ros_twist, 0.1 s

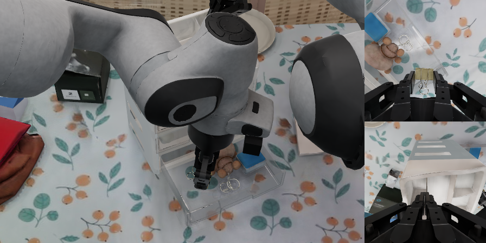R 663 -83 251, -15 34 -93, -92 -38 0, 2. L 432 -55 110, -4 8 -100, -98 21 5, 30. Camera -121 2 965, 61 -2 -79, -4 -100 0

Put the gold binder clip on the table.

right_twist: {linear: {x: 0.000, y: 0.000, z: 0.000}, angular: {x: 0.00, y: 0.00, z: 0.00}}
right_gripper: {position: 0.000}
left_twist: {linear: {x: -0.106, y: 0.204, z: 0.000}, angular: {x: -0.04, y: -0.08, z: -0.01}}
left_gripper: {position: 0.000}
